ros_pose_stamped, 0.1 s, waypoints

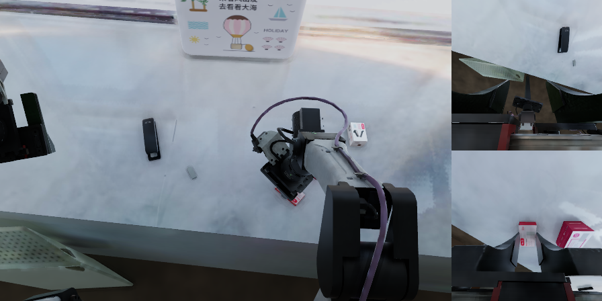R 342 -198 17, 15 21 -97, 79 -61 -1, 36. L 265 316 267, 53 17 -83, 30 -95 0, 86. Camera 35 -72 770, 47 5 -88, 11 -99 0
right_pose: {position: {x: 0.3423, y: -0.1975, z: 0.0174}, orientation: {x: -0.890, y: -0.436, z: -0.115, w: 0.061}}
right_gripper: {position: 0.0362}
left_pose: {position: {x: 0.2646, y: 0.3157, z: 0.2669}, orientation: {x: -0.946, y: -0.146, z: -0.285, w: 0.045}}
left_gripper: {position: 0.0861}

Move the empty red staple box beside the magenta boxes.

right_pose: {position: {x: 0.3467, y: -0.1920, z: 0.0474}, orientation: {x: -0.820, y: -0.435, z: -0.331, w: 0.168}}
right_gripper: {position: 0.0326}
left_pose: {position: {x: 0.2639, y: 0.3155, z: 0.2671}, orientation: {x: -0.946, y: -0.147, z: -0.286, w: 0.047}}
left_gripper: {position: 0.0870}
